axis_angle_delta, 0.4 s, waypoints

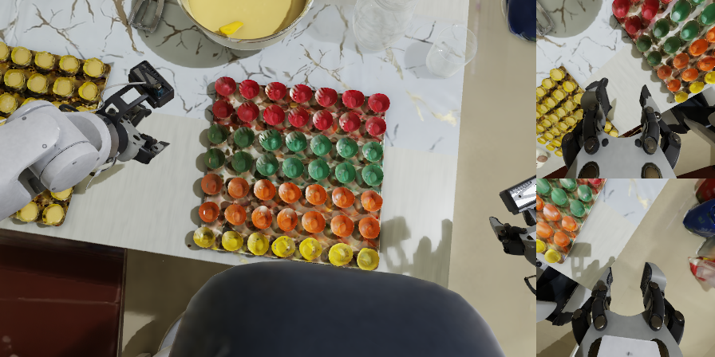R 349 -352 152, 52 29 -81, 56 -82 7, 52. L 395 267 151, 37 -24 -90, -60 -80 -4, 50. Camera 184 29 980, 19 3 -98, 15 -99 0

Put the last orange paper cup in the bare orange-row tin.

done
